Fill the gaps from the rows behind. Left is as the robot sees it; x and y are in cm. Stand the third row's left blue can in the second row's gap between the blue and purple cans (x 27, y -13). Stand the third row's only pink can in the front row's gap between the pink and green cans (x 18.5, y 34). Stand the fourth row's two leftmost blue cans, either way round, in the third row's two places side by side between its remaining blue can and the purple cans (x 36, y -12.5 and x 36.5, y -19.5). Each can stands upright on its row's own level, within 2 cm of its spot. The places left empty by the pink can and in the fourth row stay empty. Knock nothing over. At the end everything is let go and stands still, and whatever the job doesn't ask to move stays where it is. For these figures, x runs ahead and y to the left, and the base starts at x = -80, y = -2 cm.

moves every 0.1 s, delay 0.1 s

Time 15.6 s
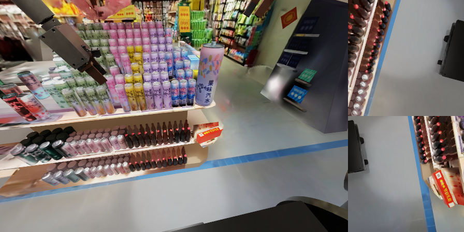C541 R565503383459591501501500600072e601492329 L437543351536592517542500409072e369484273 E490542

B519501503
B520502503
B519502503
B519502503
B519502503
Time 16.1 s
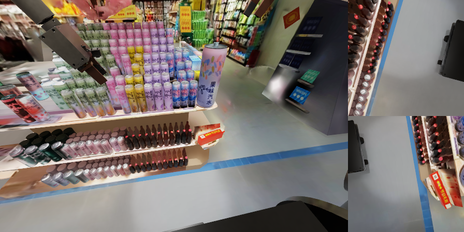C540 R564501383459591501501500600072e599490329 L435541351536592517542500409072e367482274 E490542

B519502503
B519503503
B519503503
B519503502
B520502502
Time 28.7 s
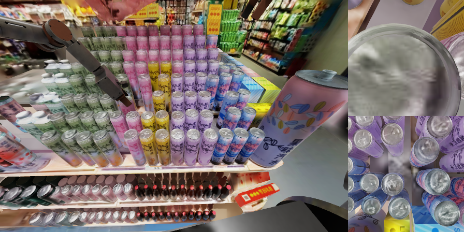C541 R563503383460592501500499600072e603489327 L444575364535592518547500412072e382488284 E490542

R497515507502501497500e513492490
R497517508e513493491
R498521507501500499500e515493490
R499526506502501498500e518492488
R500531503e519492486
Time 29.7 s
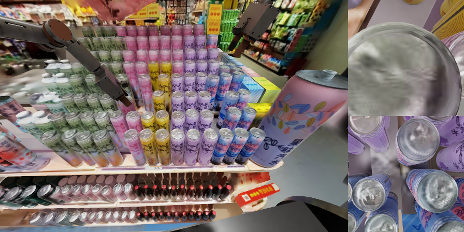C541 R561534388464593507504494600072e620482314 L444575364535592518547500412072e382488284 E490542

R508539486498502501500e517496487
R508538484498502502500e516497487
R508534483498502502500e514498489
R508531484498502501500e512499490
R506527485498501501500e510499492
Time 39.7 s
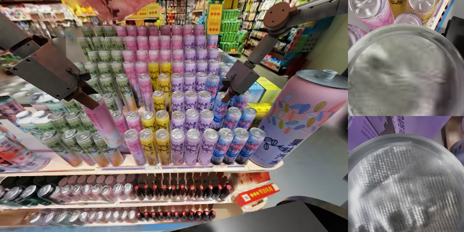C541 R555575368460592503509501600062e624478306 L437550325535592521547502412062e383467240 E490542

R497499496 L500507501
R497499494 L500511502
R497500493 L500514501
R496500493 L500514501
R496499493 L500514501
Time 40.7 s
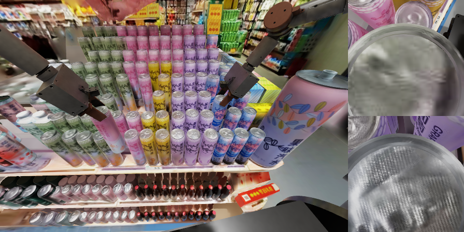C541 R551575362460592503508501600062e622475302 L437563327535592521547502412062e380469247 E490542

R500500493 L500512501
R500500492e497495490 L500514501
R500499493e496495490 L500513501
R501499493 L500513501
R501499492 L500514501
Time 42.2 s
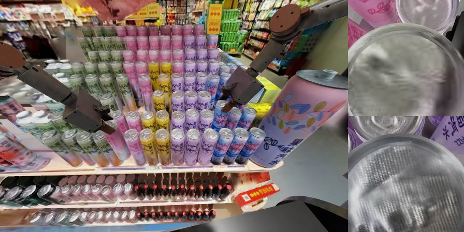C541 R551577353460592503509501600062e619472296 L437583330534592521547502412062e376473259 E490542

R500503497 L501513501
R500506498 L501511500
R500509499 L500510499
R500509500e493499500 L500509499
R501508500e492498500 L500509500
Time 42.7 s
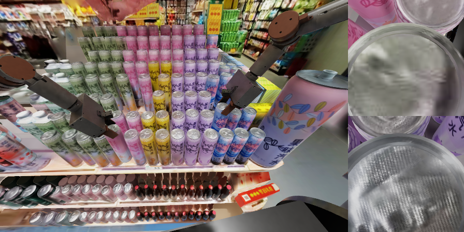C541 R551580352460592503509501600062e619472296 L437589330535591521548502412062e374476265 E490542

R501507500 L500508500
R500506500 L500507499e493505507
R500506499 L500506499e492506507
R500506499 L501505499
R500505500 L501505500
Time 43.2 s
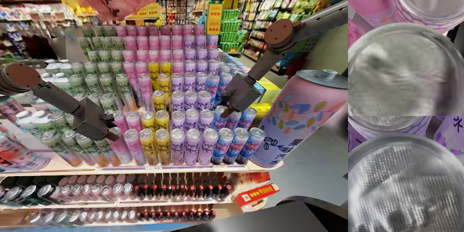C541 R551584352460592503509501600062e616472297 L437593330535592521547502412062e372478268 E490542

R500504500 L500505500
R500504500e493498498 L500504499
R500504500e491498497 L500503499
R500503500 L500503500
R501503500 L500503500e494505505
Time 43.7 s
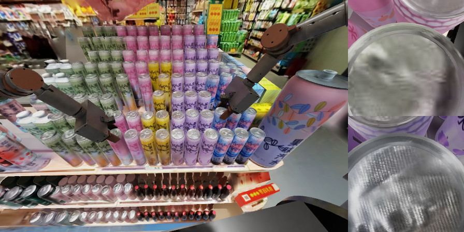C541 R551586352460592503509501600062e614472298 L437596330535592521547502412062e372479269 E490542

R501502500 L500503500e493505505
R500502500 L501502500
R500502500 L500502499
R500502500e493498497 L500502500
R500502500e492498497 L500502500
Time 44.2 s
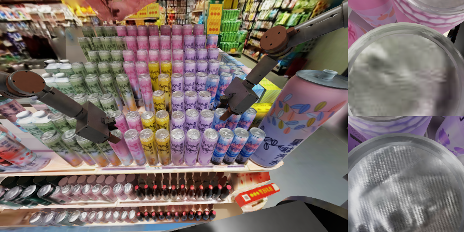C541 R551587352460592503509501600062e614472298 L437597330535592520547502412062e370481271 E490542

R501503500 L500502499
R500502500 L500502500
R500502500 L500502500e494505505
R500502500 L500502499e493505505
R500502500 L501502500
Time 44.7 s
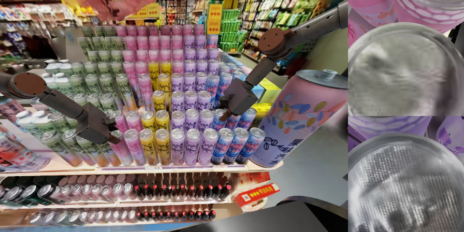C541 R551588352460592503509501600062e611472298 L437598330535592521547502412062e369482272 E490542

R500502500e494498497 L501502500
Re494498497
hold
hold
hold
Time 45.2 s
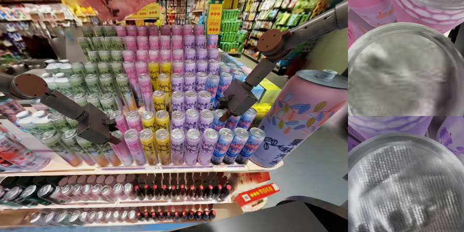C541 R551589352460592503509501600062e610472298 L437599330535591521547502412062e368483273 E490542

R500500500501500500514 L500500500500500500514
R500500499501500500511 L500500500500500500511
R500499499500500500507 L500500500500500500507
hold
hold
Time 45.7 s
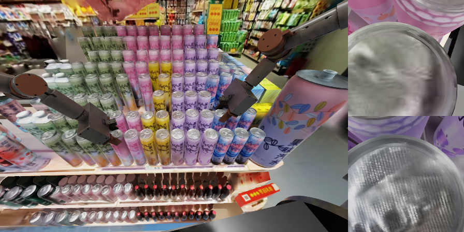C541 R551589353460591504509500600074e610472298 L437599330535591521547502412073e368483273 E490542

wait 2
R500494500 L500493500
R500488500 L500487500499500500500
R500486500 L500486501
R500486501 L500486501
R500486501 L500486500499500500500e494499495
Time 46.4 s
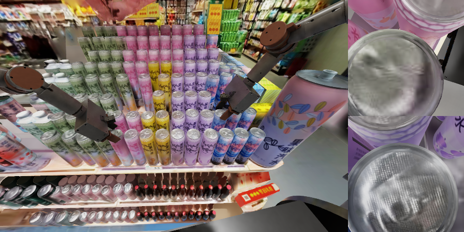C541 R551584352460591504508500600074e610471295 L437594330535592520547502412073e368481270 E490542

R500486500 L500486500e493500496
R500485500 L501485501
R500485501e494497491 L501485501
R500491501e493497494 L500491500
R500491501 L500491500
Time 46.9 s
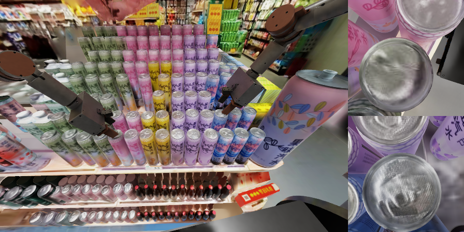C541 R551577352460591504509500600074e610469291 L437587330535592519547501412073e366480267 E490542

R500487500 L500487500
R500486500 L500486501
R500486500 L500486501
R500485500 L500485500e495500496
R500486501 L500486500e494500496
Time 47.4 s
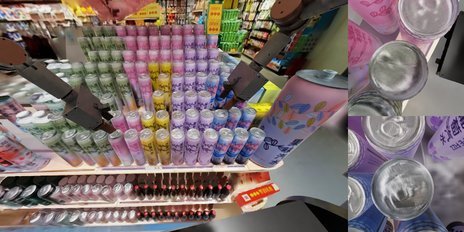C541 R551571352460591503508500600074e610468287 L437580330535592519547501412073e366478264 E490542

R499486501 L501486501
R499485500 L500485500
R500491500 L500491500
R500497501 L501497501
Re495499499
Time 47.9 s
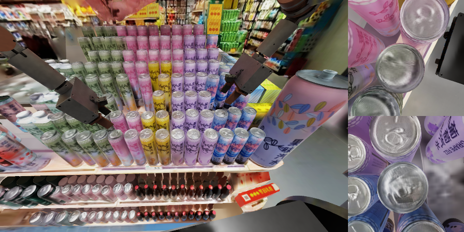C541 R550564352459591504508500600074e611468285 L437574331535592520547501412073e364478262 E490542

Re495499499
hold
hold
hold
R499498503499501500500e499500503
R497494513499502501500e496502510
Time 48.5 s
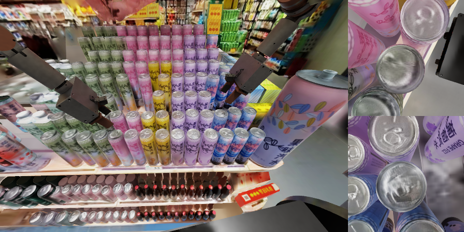C541 R551564353460591504509500600074e609468285 L437574331535592520547501412073e364478262 E490542

R494489527500504501500e492504517
R492485537499506501500e488506523
R492482545499507501500e486508528
R494483550500507500500e485511531
R495483551500508500500e484512532
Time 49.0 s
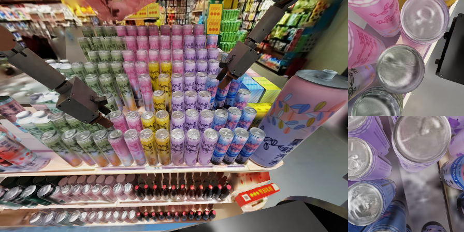C541 R547556371458591507519501598074e605471295 L437574331535592520547501412073e364478262 E490542

R498486547500508499500e485513530
R500489542501507499500e487514527
R501491535500507499500e488513523
R501492527500505499500e491511518
R501497516e494506510
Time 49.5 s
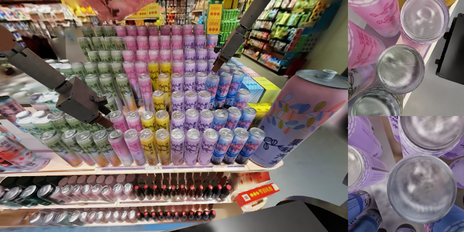C541 R547549393461591513532501595074e598477309 L437574331535592520547501412073e364478261 E490542

R500499506e497502503
hold
hold
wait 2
R499516500e499500500
R498546500e498502503
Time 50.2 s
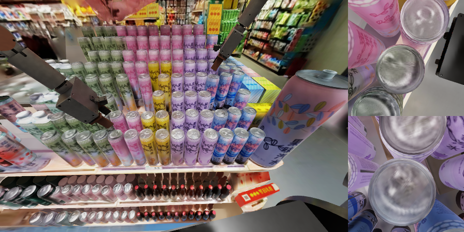C541 R547549397461591514534500594074e596479312 L437574331535592520547501412073e364478261 E490542

R500550497e497502504
R501525496e499501501
R501505498
hold
hold
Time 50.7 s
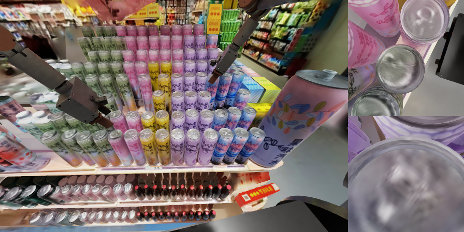C541 R547564395462592512533501594074e595480313 L437574331535592520547501412073e364478261 E490542

hold
R500500500500501500460
R500500500500501500460
R500500500500500500460
R500500500500500500460
R500500500500500500460
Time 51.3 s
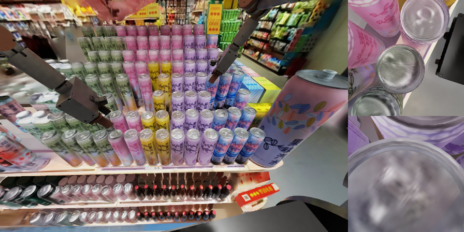C541 R547564396462592513534501594063e595480313 L437574331535592520547501412073e364478261 E490542

R500494500
R499488500
R499485501501500500490
R499491501
R500497500
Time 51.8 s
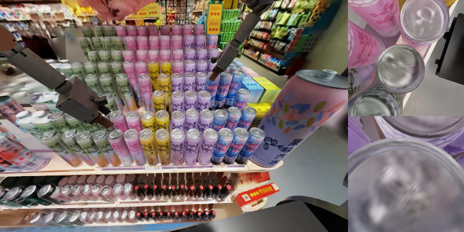C541 R547560395462592513533501594063e596479312 L437574331535592520547501412072e364478261 E490542

hold
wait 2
R503500495501499500490
R506500490501498500490
R507499488500498500490
R507499488500497500490
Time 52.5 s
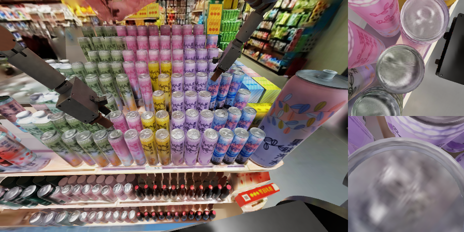C541 R548560392462592513532500595063e597478310 L437574331535592520547501412072e364478261 E490542

R504499493
R503499493
R503501489500499501490
R503501487
R504500486500498500490
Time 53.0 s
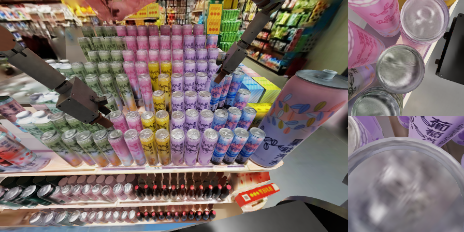C541 R551561387461592512529500596063e600475306 L437574331535592520547501412072e364478261 E490542

R504500486
R502500493
R500501493
R500502488
R501501486
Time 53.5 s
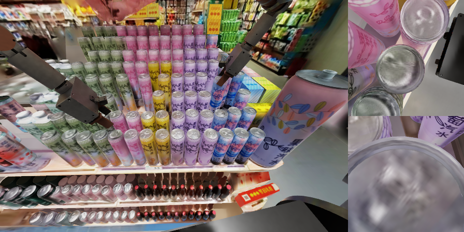C541 R552562381461591511528500596063e602473302 L437574331535592520547501412072e364478261 E490542

R501500492
R498504494
R496508492
R496509491
R496507493
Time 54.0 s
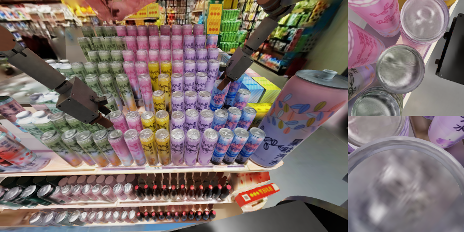C541 R551564376461591511528500596063e602472298 L437574331535592520547501412072e364478261 E490542

R498508497
R500509499
R500509500
R500508500
R500508500
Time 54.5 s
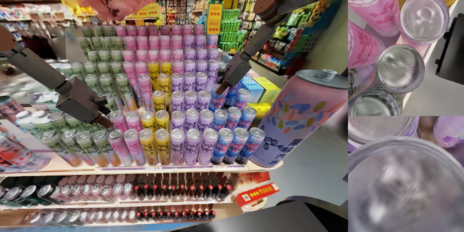C541 R551569375461592511528500596063e601472298 L437574331535592520547501412072e364478261 E490542

R500507500
R500506499
R500505500
R500505500
R500505500
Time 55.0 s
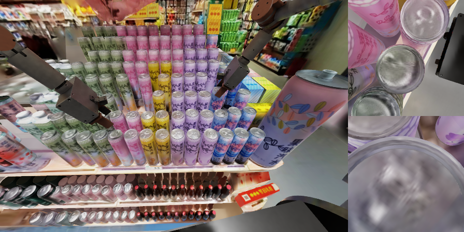C541 R551572375461592511528500596063e600472300 L437574331535592520547501412072e364478261 E490542

R500504500
R500503500
R500503499
R500503500
R500502500
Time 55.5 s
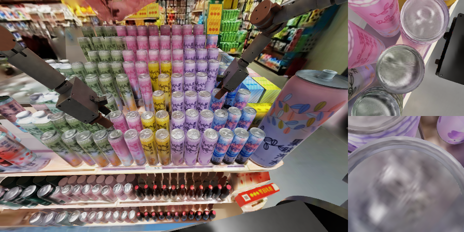C541 R551574375461592511528500596063e600473300 L437574331535592520547501412072e364478261 E490542

R500502500
R500502500
R500502500
R500502500
R500503500
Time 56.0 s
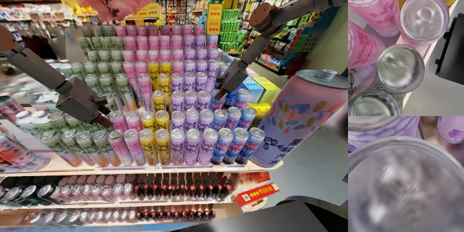C541 R551576375461592511528500596063e600473301 L437574331535592520547501412072e364478261 E490542

R500502500
R500502500
R499502500
R499502499
R500502500
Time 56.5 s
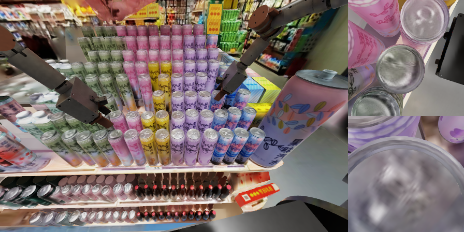C541 R551577375461592511528500596063e600473301 L437574331535592520547501412072e364478261 E490542

hold
hold
hold
hold
R500500500500500500514
R500500500500500500511
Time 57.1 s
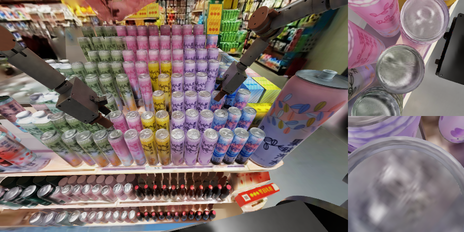C541 R550577375461592511528500596064e600473302 L437574331535592520547501412072e364478261 E490542

R500499500500500500507
hold
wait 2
R500494500
R500488500
R500486500
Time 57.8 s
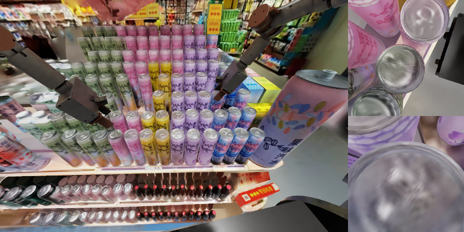C541 R550575375461591512527499596074e600473301 L437574331535592520547501412072e364478261 E490542

R500486500499500500500
R500486500
R500489501
R500489501
R500487500
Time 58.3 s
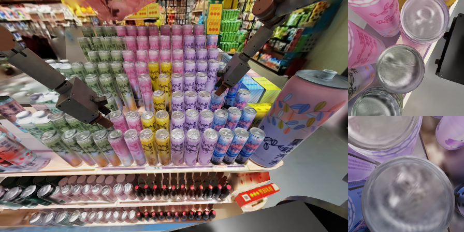C541 R550569375460591510527501596074e601472299 L437574331535592520547501412072e364478261 E490542

R500486500
R500486501
R500486501
R500489500
R500495500
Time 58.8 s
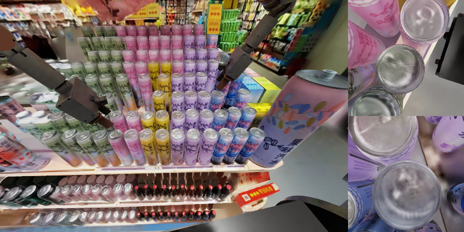C541 R550562375460591510527501596074e601471297 L437574331535592520547501412072e364478261 E490542

hold
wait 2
R500497504500499500500e501501504
R501492513500497500500e504505514
R504487525500494501500e507511526
R510485535500493501500e509517535
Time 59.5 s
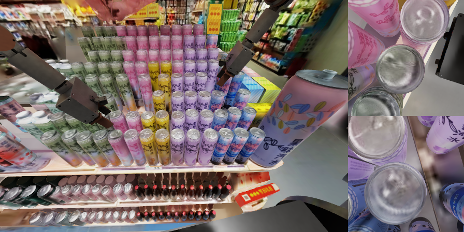C541 R550558379460591510524500597074e602473301 L437574331535592520547501412072e364478261 E490542

R518486541500494501500e511521539
R525488541500495500500e513523539
R528492537500497500500e512523534
R527497527500498500500e510519526
R518499517e506512516
